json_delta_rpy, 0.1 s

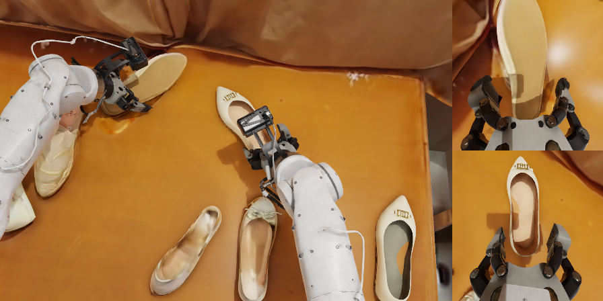R 592 116 49, 46 59 -66, 85 -51 13, 91. L 561 461 30, 60 -15 -78, -41 -90 -14, 115. Camera 225 -7 911, 32 20 -92, 52 -85 0

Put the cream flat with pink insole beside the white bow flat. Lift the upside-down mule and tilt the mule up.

{"right": {"position": {"x": 0.2, "y": 0.4, "z": -2.1}, "grip": 0.77}, "left": {"position": {"x": 0.0, "y": -0.1, "z": -3.0}}}
